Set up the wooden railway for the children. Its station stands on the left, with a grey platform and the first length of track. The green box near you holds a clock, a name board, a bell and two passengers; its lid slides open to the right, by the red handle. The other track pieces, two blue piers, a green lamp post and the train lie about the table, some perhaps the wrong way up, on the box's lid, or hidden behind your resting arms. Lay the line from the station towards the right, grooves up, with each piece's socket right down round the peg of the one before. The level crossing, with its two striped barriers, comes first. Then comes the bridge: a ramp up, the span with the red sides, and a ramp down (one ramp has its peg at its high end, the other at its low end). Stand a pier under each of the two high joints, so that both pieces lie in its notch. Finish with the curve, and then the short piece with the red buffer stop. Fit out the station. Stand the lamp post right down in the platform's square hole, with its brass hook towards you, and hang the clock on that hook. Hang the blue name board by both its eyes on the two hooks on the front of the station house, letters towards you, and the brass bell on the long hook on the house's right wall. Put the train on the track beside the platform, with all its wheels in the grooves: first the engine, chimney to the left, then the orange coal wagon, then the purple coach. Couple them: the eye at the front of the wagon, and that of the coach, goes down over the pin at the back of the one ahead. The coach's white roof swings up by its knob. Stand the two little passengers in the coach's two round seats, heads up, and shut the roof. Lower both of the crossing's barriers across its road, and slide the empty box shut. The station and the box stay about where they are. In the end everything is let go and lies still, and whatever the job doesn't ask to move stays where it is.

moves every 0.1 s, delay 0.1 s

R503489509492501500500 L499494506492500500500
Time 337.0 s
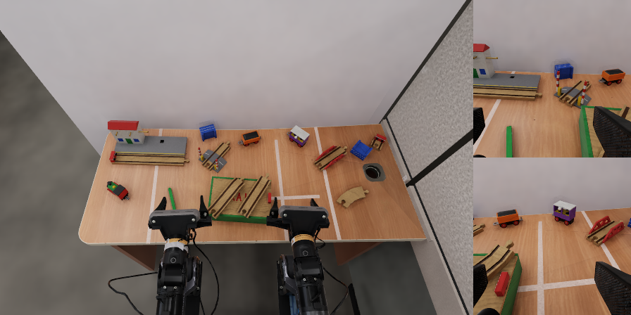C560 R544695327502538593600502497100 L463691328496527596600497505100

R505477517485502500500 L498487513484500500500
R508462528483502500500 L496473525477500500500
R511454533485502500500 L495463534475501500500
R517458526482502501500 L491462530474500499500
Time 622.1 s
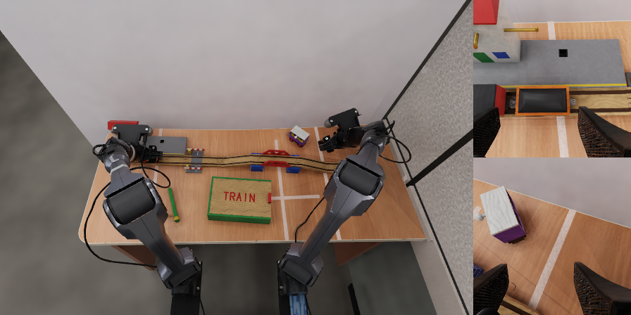C560 R580708389468582548587506549060 L423708374502587550600499498071

R465508508509470501500
R477508506506482501500
R488506503503491502500
R495503500501497502500
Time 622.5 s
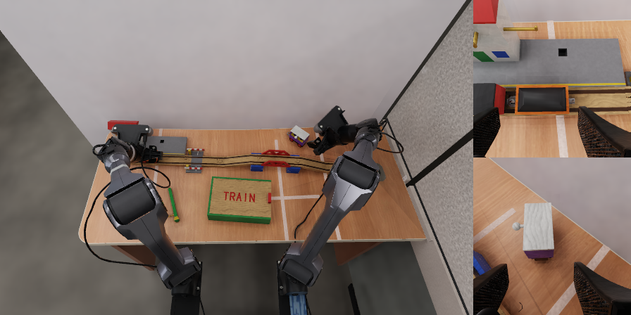C560 R571709391454577544568499573060 L423708374502587550600499498071

R498502499
R498502499
R498502498
R499502498
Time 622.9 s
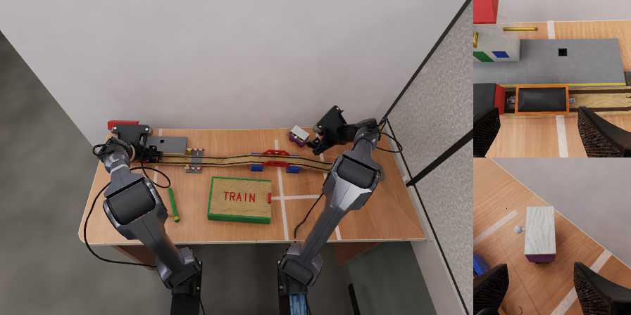C560 R570709392453577544567499574060 L423708374502587550600499498071

R500502498
R500502499
hold
hold
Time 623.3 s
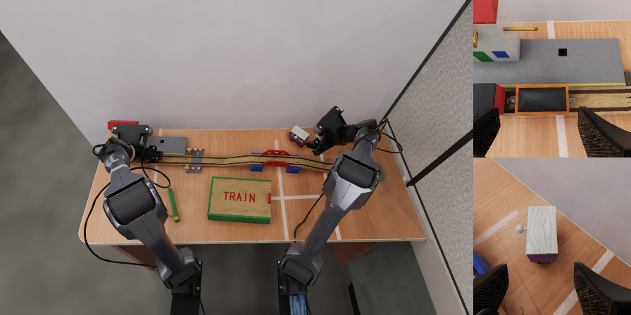C560 R570710392452576544567500574060 L423708374502587550600499498071

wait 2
R495509504
R489518509
R484525514
R482529516
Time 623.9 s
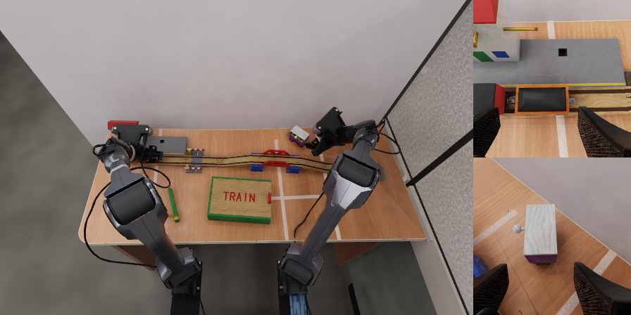C560 R569713393452576544567500574060 L423708374502587550600499498071

R485524514
R489518511
R494510507
R498505504
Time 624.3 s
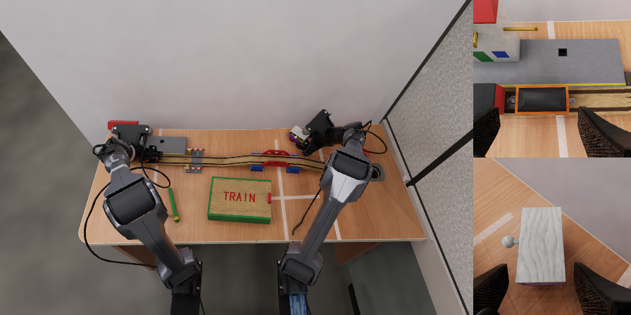C560 R563720397451576543567501575060 L423708374502587550600499498071

R499502502
R499502502
R499502501
hold
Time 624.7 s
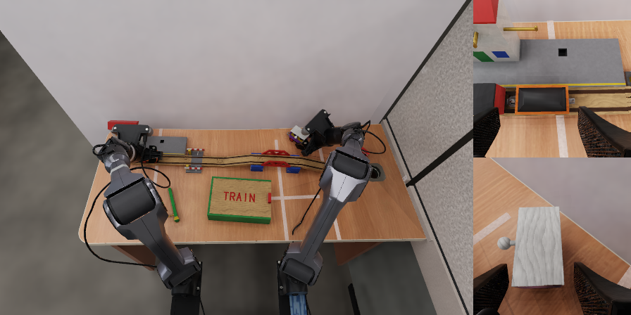C560 R563720397452576543567500574060 L423708374502587550600499498071

hold
hold
R500499501500499500461
R500499500500499500461
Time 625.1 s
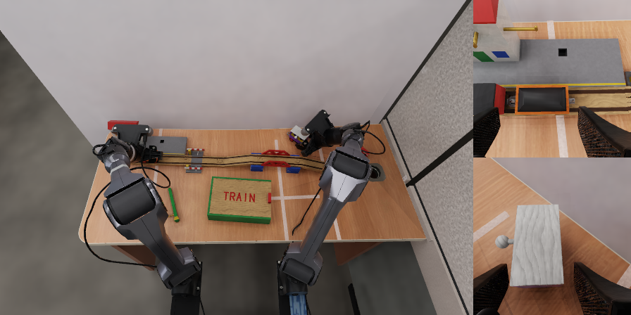C560 R563721397452576544567500574053 L423708374502587550600499498071

R500499500500500500475
R500499500500500500488
R500499500500500500488
R500499500500500500488
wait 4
R491485499500498500490 L506491489500498500500
R483471497500496500490 L512483478499496500500
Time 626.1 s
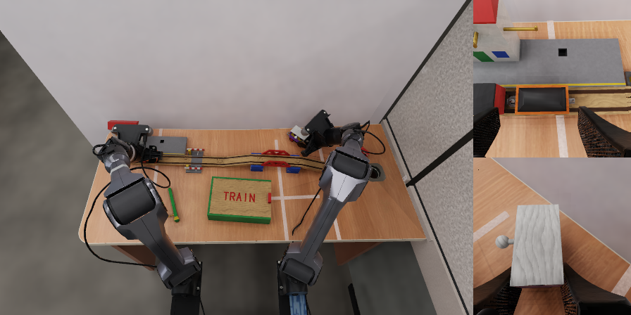C560 R563721397452576543567500574034 L423708373502587550600499498072

R462466493500492500490 L519473467499493500500
R445464490501489500490 L522468462498492500500
R433474487501488500490 L525466459498492499500
R429484485500487501490 L526466458498492499500
